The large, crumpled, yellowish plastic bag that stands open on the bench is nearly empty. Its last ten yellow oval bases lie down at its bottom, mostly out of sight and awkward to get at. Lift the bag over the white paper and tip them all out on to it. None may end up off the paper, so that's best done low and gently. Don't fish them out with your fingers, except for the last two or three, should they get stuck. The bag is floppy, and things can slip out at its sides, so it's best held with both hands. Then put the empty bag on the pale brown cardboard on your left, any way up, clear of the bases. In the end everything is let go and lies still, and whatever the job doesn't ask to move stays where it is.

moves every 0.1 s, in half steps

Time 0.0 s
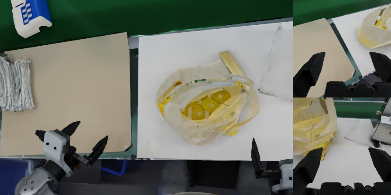C573 R533655254490533594599501510083e543621168 L431635258538559572590495457082e428630194

R500506502498494500460
R498514504496490498460
R498532506492478496460
R498546508488470495460
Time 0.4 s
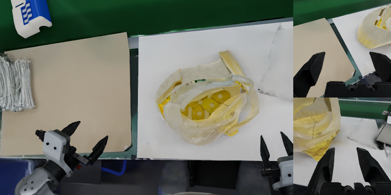C573 R531658255481534592598500520030e546623171 L431635258538559572590495457082e428630194

R501554510486464495462
R501558510484462495477
R495556512484462495500
R487554515484464495500
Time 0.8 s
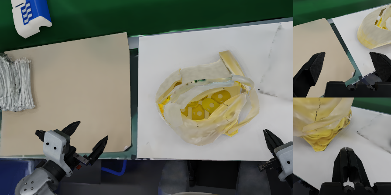C573 R529666258461541582590498544000e554627178 L431635258538559572590495457082e428630194

R469546522488466495500
R451540525490466497500
R441534521492468496500
R437532515492468496500
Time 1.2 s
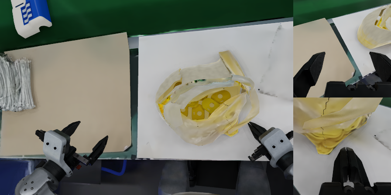C573 R520672262446545571579499561000e557633188 L431635258538559572590495457082e428630194

R434522500494474496500
R431516488496480498500
R431508478498484498500
R427500480500484500500
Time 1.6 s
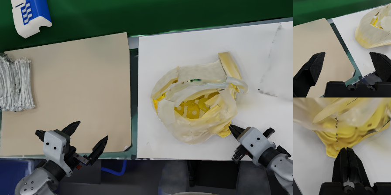C573 R508675260438547562571501571000e556637192 L431635258538559572590495457082e428630194

R427498480500484500500
R425498484500484500500
R423500488500484498500
R421500490500484498500
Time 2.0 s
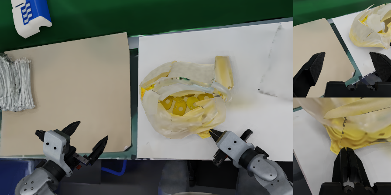C573 R495674258432547556564501577000e552640195 L431635258538559572590495457082e428630194

R425500492500484498500
R434502494500486498500
R450504495500488498500
R460506496498490498500
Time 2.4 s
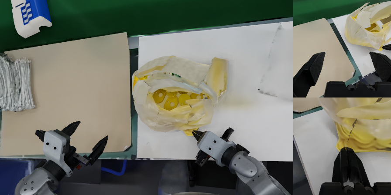C573 R485674257428548551558500582000e547643199 L431635258538559572590495457082e428630194

R466502500500492498500
R466500502500494500500
R472500501
R476500503500496500500
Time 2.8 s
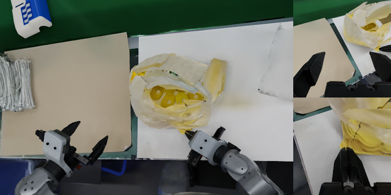C573 R480675257427548548555500583000e545645201 L431635258538559572590495457082e428630194

R484500503
R484498503500496500500
R482498503
R478498503502494500500
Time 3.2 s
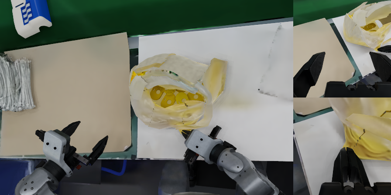C573 R478675257426548547554500584000e544645202 L431635258538559572590495457082e428630194

R484498503
R490498503
R494496502
R494496502
R494496502
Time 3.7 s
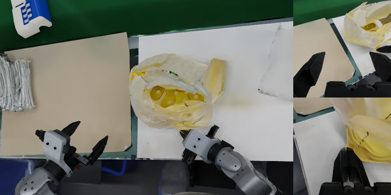C573 R476675257426548546553500585000e543646203 L431635258538559572590495457082e428630194

R496496502
R498498502
hold
hold
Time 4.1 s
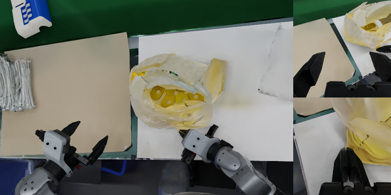C573 R476675257426548546552500585000e543645203 L431635258538559572590495457082e428630194

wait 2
R506498496
R514498491
R531496480
R543494474
R559486473502504502500
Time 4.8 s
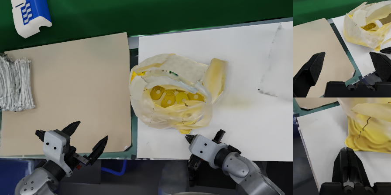C573 R482676253426550545552499585000e547643200 L431635258538559572590495457082e428630194

R567482472502508504500
R545480484502508506500
R550476493504514506500
R562472497504522506500
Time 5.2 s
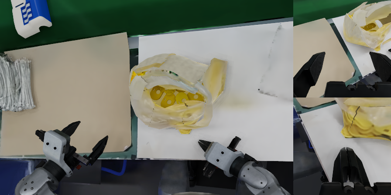C573 R491673250428548550557499582000e553638193 L431635258538559572590495457082e428630194

R556476497502518504500
R558472507504524504500
R567468510506530506500
R562472507504528504500
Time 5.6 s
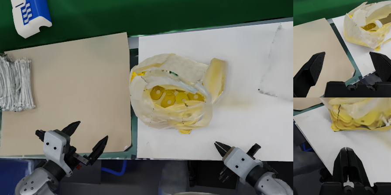C573 R501669249435546561568499573000e556632185 L431635258538559572590495457082e428630194

R565468511506530504500
R571466512506534504500
R564472507504530504500
R565470511506528504500
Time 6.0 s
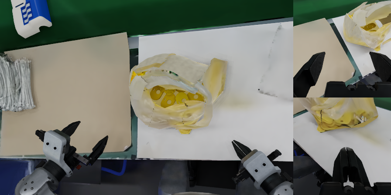C573 R512665251446543572580499560000e556626179 L431635258538559572590495457082e428630194

R563472509506528502500
R562474507504528502500
R544482506504518502500
R536484506502516502500
